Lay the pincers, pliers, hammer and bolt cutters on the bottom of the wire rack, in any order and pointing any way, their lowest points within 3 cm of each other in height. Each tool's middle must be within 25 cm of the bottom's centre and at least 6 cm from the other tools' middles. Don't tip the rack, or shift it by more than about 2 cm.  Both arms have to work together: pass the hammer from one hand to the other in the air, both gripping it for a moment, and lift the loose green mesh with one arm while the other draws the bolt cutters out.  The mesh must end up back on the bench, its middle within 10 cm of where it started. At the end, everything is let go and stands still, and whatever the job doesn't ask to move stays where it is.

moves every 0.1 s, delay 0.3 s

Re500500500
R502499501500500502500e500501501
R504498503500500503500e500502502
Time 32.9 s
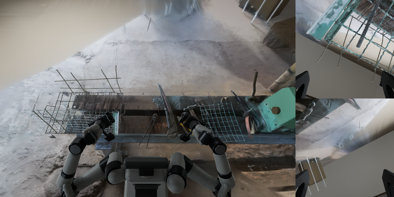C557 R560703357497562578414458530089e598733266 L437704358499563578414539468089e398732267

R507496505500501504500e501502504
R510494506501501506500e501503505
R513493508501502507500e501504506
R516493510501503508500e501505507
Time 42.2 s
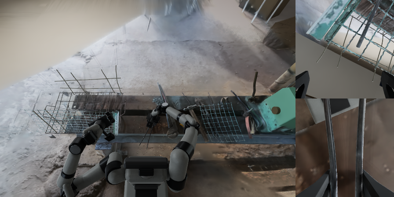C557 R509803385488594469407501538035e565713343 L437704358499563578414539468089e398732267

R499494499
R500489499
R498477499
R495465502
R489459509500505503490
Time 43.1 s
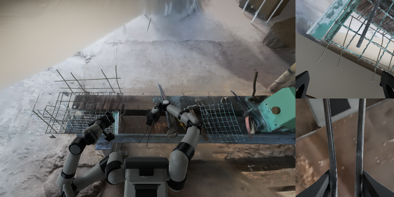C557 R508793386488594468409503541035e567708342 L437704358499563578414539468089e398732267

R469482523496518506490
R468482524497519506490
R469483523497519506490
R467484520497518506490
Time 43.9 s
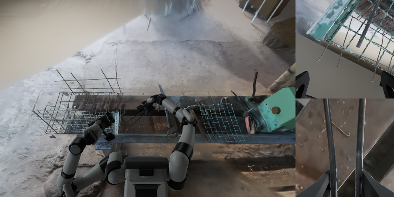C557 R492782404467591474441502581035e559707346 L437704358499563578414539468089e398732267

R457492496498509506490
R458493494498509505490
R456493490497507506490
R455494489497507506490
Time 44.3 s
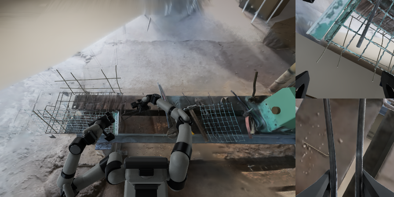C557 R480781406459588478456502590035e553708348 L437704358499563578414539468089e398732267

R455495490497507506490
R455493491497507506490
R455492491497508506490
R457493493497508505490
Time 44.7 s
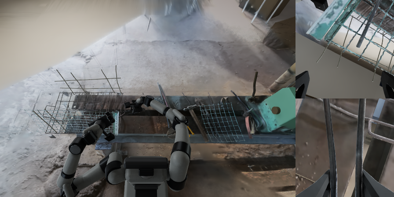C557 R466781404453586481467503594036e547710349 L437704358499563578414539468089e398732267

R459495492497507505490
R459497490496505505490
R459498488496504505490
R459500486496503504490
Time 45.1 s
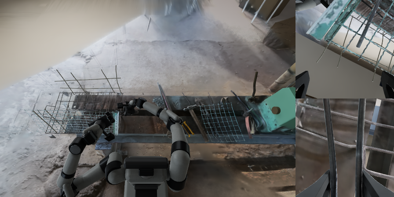C557 R452782402448584484477504597036e539713350 L437704358499563578414539468089e398732267

R460501485496501503490
R460502485497500502490
R462502487498500502490
R465504489
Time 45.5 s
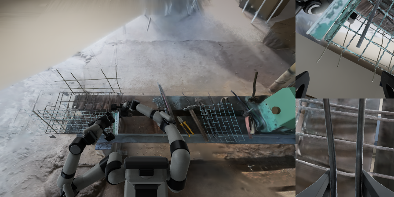C557 R439785398445582483483509598036e529716349 L437704358499563578414539468089e398732267

R468504490500500501490
R477501493
R481501494
R485504497
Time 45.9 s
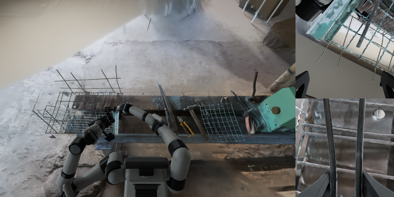C557 R426788393444580480484514598036e517718347 L437704358499563578414539468089e398732267

R488505497
R490503498
R491503499
R492504498
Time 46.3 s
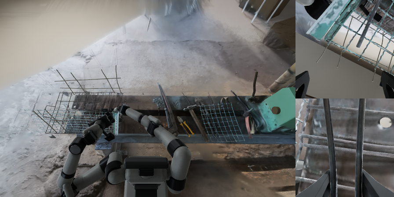C557 R421792391444580479485515598036e510718345 L437704358499563578414539468089e398732267

R494505498
R495501499
R495501499501499500490
R495503499e499509499
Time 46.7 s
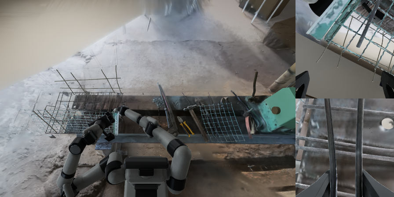C557 R420794390444580480484514598036e508719344 L437704358499563578414539468089e398732267

R495503498e501511499
R496502497
R498500499
R498498501
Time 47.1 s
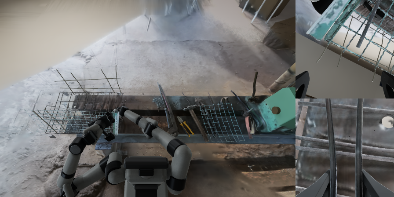C557 R419796390445581480484513598036e507720343 L437704358499563578414539468089e398732267

R498497501
R497497501
R498498500
R497497500
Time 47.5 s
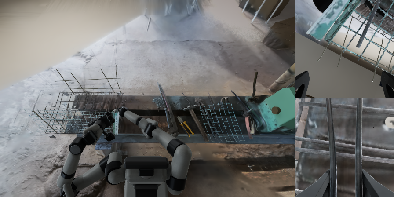C557 R419797390444581480484514598035e507722343 L437704358499563578414539468089e398732267

R498498500
R498498500
R498498500
R498499500
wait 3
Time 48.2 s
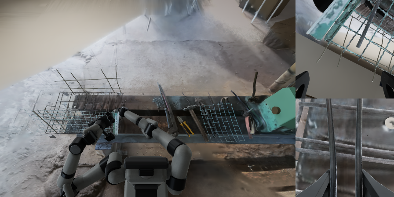C557 R419797390444581480484513598035e507722343 L437704358499563578414539468089e398732267

hold
R500500500501500500517
R500500500501500500517
R500499500500500500515
R504503500
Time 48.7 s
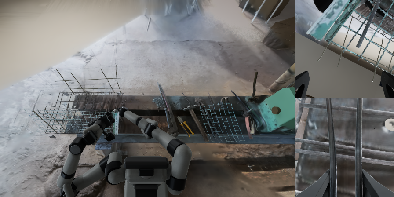C557 R419797390444581480484513598036e506721343 L437704358499563578414539468089e398732267

R503503499
R502503500
hold
R506496501
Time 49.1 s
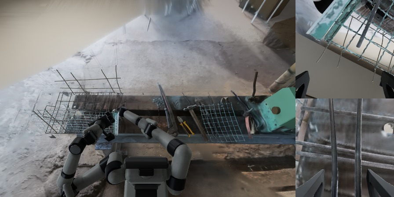C557 R418796390444581480482512598051e507721343 L437704358499563578414539468089e398732267

R509489502
R518479506
R525473509
R525475510
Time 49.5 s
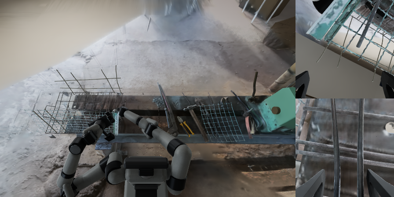C557 R418794389444580480483513598051e509721344 L437704358499563578414539468089e398732267

R522479508
R512490502
R504497500
hold
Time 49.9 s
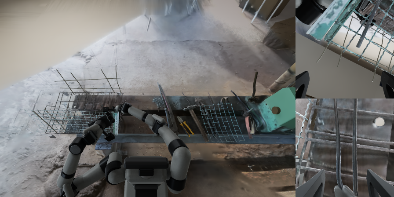C557 R426784392444580481483512598051e519720347 L437704358499563578414539468089e398732267

R500501498
R500501498
R500500498
R499500498
hold
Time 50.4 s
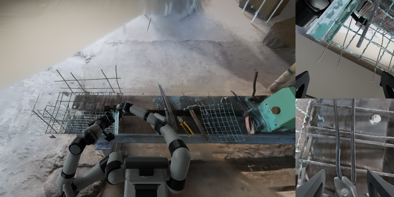C557 R428782393444581482484511598051e522719348 L437704358499563578414539468089e398732267

R504498501
R507496503501501501500
R517493508502502502500 L501501498500502499500
R525490513503502502500 L502501496500504498500
R532488518504503502500 L504502493500508496500e504512500
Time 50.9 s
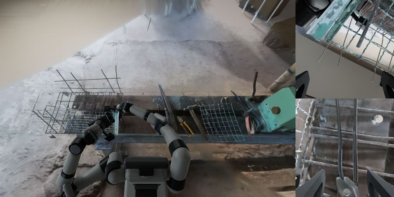C557 R428782392444580480483512598051e524719348 L437704358499563578414539468089e398732267

R534486519504504503500 L503504491500510494500e505514498
R525489515503503502500 L502500492501507496500
R525487516504503503500 L504500490501509495500
R527483515504503504500 L506503487500513493500
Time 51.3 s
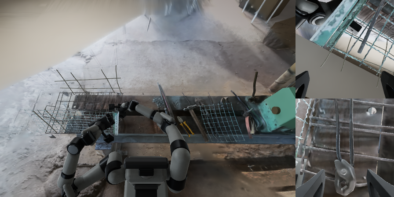C557 R438778395441579483484509598051e534719349 L438706356507564577413541474089e399734266

R523485514504503503500 L503504490500510493500
R528490516503504502519 L504505492499510493500
R529488512503503503519 L508507490498513492500
R525488512503503502510 L506506492498510493500
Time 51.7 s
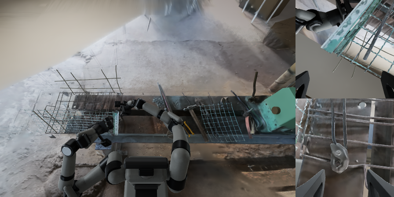C557 R448773400437577488487505599051e545718349 L440707351522562575413547487089e401738264

R529493511502505501500 L508508494497509493500
R532491508502505501500 L512511496496510492500
R532492509502505501500 L511511497495508493500
R535496510501506500500 L513512498494508493500
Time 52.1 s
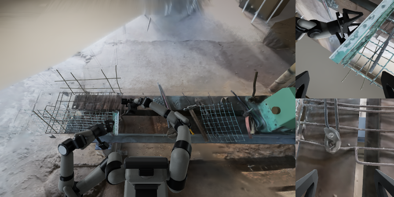C557 R458770404435576493491502600069e554717347 L443709348539561569416555498089e402740263

R535495506501506500500 L517515499493509492500
R534495505501506500500 L516515500493509492500
R536496506501506499500 L517516500493509493500
R537497506501507499500 L518517500492509493500
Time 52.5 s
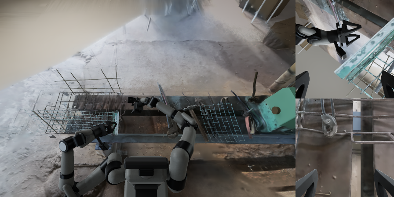C557 R470767405434575497497501600069e564715344 L447714348553561560423564503089e402740263

R535497506501506500500 L517516500492508494500e497503508
R536497506500506500500 L516516500493509494500e497504510
R537497505500506500500 L516514501494509494500
R534496505501506500500 L515513501494508494500
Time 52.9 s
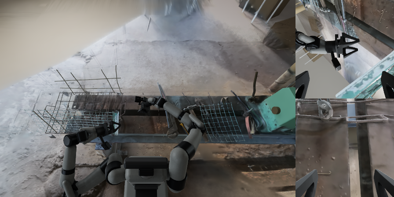C557 R484766406435576503504500600069e573712340 L453720348566560545432573504089e400739264

R535496505501506499500 L517514500493508494500
R536495504501506499500 L517515499493509493500
R534495505501506500500 L516514499494509494500
R535495505501506500500 L515514500494507493481
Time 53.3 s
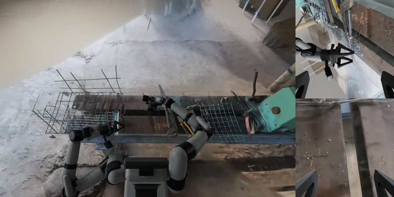C557 R498765408436576507512501599069e581710334 L459726348576557531440580503089e399740267

R536496504501506500500 L515515500494506492481
R534496504501505500500 L514516499494506493491
R534496504501505500500 L512516498495505494500
R535496503501506500500 L511518498495503493500
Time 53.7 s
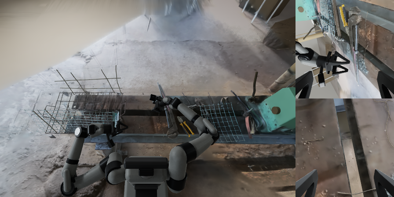C557 R512764408437577512520501598069e587706329 L465733349585550518449586500074e396738271

R534497503501506499500 L511517498494502492500
R535498501501506499500 L510517498494501492500
R535497499502507501500 L509519498495499492500
R534499499501507500500 L508518498495499492500e508516495
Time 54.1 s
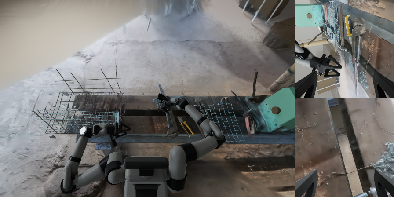C557 R526763410438577517527501596069e592703323 L470740349590542509459591494069e396739273

R535501497502508500500e509487482 L508517498495499491500e509517495
R534500495503509501500 L508518499495498491500
R536502493501509500500 L507516499495498492500
R535501494502509500500 L507517499495498492500
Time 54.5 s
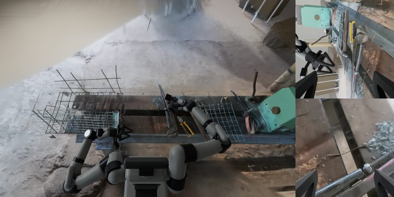C557 R539763409440576523536500593069e596700316 L474749348595532506470594485069e398743272

R534502492502510501500 L507519501495498491500
R533504491501509501500 L506518501495498491500
R530504492501508500500 L505513502496498493500
R525503494502507500500 L505511502497498494500
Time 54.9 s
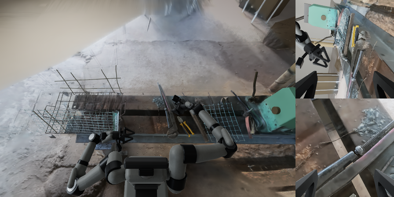C557 R552763406442575533547498588069e599695309 L478757346598521506481595477069e401748270

R524503493502507501500 L506512502497499494500e514517499
R525503493501507501500 L506512502497498494500e516518498
R526503493501507500500 L508510506499497496500
R526502494502507500500 L511508507501496497500
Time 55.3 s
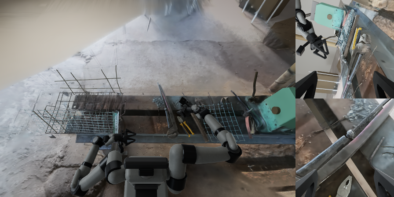C557 R563764403445573540556497582069e601691303 L480763346599511507491595470069e404754270

R527503494501507500500 L512507509501496497500
R528504493501507500500 L512506510500496497500
R533504493502509500500 L518505516502493499500
R539504491502511501500 L524502521505491500500
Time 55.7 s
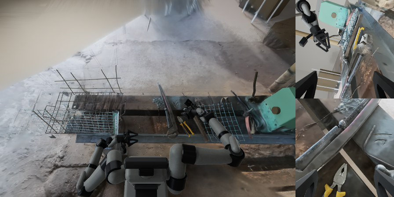C557 R572765400448572546563497577069e601689298 L484768348599506510497595468069e411760269

R537504491501510500500 L525499520505491499500
R538504492501510500500 L525497522506491499500e544525499
R537503492502510501500 L527498523507490500500e551524500
R537505491501510500500 L526498522506491501500
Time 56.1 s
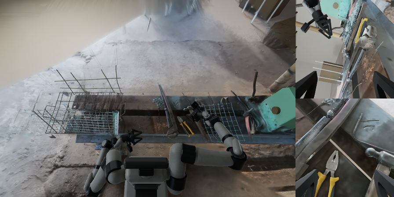C557 R584766397452570553572497569069e602686294 L492771353598506519500595470069e421768268

R537505491501509500500 L525497522506490501500
R537503492502510500500 L527499522506490501500
R536504490501510500500 L525497520506491499500
R535504490501509500500 L524497522506490499500e551506503
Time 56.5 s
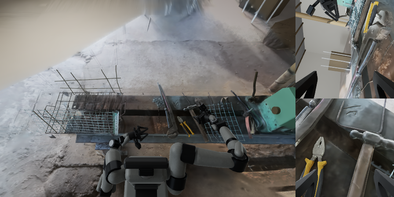C557 R597767394458568560580497560069e601685292 L503772362595506532501598479069e439776268

R537503491502509500500 L526499523506489500500e553503504
R525503493501506500500e500500499 L517497513503494499500e526501502
R510502496e500500499 L503499505e497500501
R511500498501504500500 L507501508502496500500
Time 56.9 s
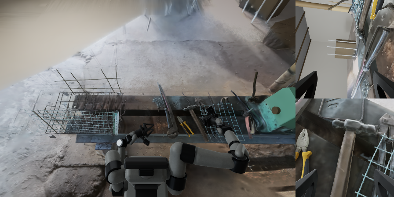C557 R611768390465566566587496549069e601684291 L514772371589505545501599488069e455780269

R510500499501503500500e500501500 L508500506503497500500e500500502
R509502498e500501500 L504497503e491500502
R518501496501505500500 L508502509502496501500
R516500497501504500500e500501500 L510499508502497500500e500500504
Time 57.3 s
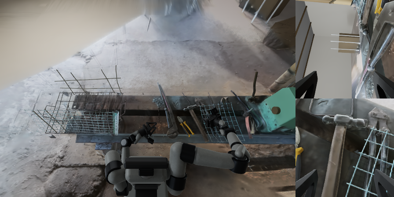C557 R616769389468565569590497544069e601684290 L518772374587503550501600492069e461780270

R509502497e500501500 L506498504e491500504
R516502496501504500500 L508500510503496501500
R516501496501504500500e500502500 L511501507503497501500e499500504
R508502497e500501500 L505499503e492500504
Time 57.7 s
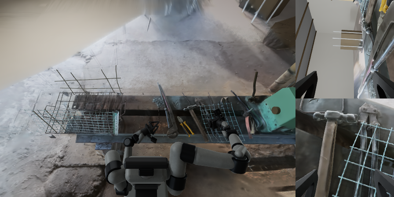C557 R621770387472565570592496540069e601684290 L522772376585502553502600493069e461780271

R511502497501503501500 L505500509502497500500
R511499500502503500500e500502501 L508500506e496500505
R521501496501505500500 L511500507502497500500
R513503497500504501500e501503501 L504499506502497500500e495500505
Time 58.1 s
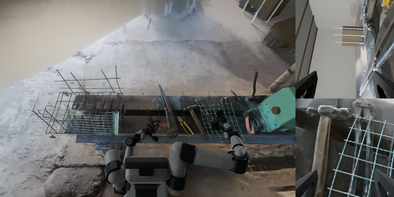C557 R626770386474565572593497536069e601685290 L524772379583501556501600496069e459780272

R522501495501506500500 L509501506502498500500
R515500497501504500500e501502501 L506499505e495500506
R520501496501505500500 L508500505501498501500
R527500496502507501500 L504499505
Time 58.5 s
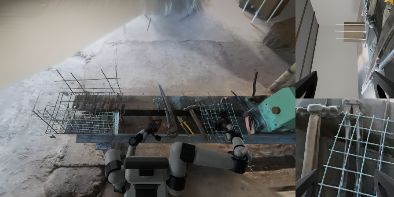C557 R632771384478564574595498530069e602686291 L527773381580500559501600498069e458780274

R537502492502509500500 L502500502
R532503493502508500500
R525504495502507501500 L500498501
R522503497502506501500 L500498502
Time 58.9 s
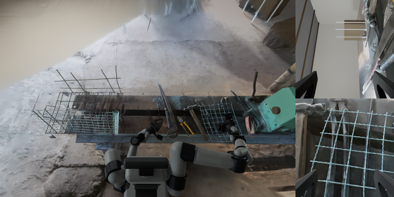C557 R642771381485563577598498521069e602687291 L530773382579501561500600499069e458780275

R520502497502505501500 L500499502
R516501498501504501500
R510501500
R508501501501502500500
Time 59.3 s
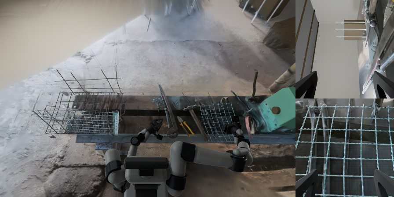C557 R653773378492561579599498511069e603690293 L530773383579500561500600499069e458780275

R508501500501503500500
R508502499
R508500500501502500500
R508500500501502500500
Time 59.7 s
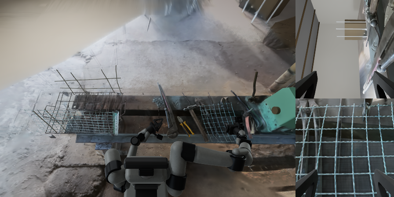C557 R658773377495560580600499507069e603691293 L530773383579500561500600500069e458780275

R507500500501502500500
R506500501
R503500501
R501500502
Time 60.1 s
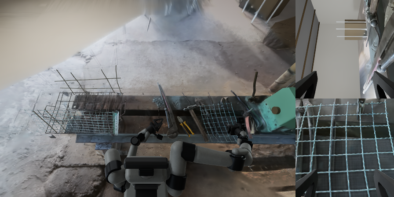C557 R661773376497560580600499504069e603692294 L530773383579500561500600500069e458780275

R500500502
hold
R500500502
R500500502
